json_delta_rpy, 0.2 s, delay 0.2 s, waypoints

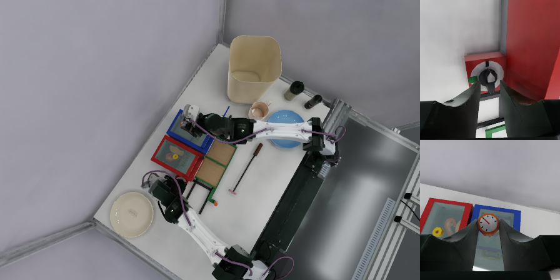R 605 -22 231, 92 24 -29, 25 -97 0, 29. L 512 205 55, 42 -22 -88, 7 -96 27, 29. Camera 405 95 986, 10 -15 -98, -84 -54 0

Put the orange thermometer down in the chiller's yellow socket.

{"right": {"position": {"x": 13.9, "y": -4.7, "z": 10.8}, "rotation": {"roll": 1.2, "pitch": -4.9, "yaw": 0.1}, "grip": 0.00}, "left": {"position": {"x": 0.2, "y": 0.4, "z": -0.6}, "rotation": {"roll": -0.1, "pitch": 0.2, "yaw": 0.1}, "grip": 0.32}}
